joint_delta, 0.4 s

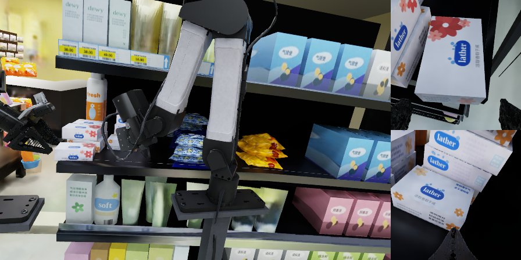R joints 54 94 18 42 47 10, 286 -51 60, 93 2 -37, 13 -96 27, 0. L joints 17 111 56 -55 51 114, 270 173 34, 2 -81 -58, -100 -3 1, 76. Camera -415 -3 282, 92 -32 -24, -29 -95 14

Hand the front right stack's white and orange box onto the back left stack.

R465517517530462585500 L500500500500500500501
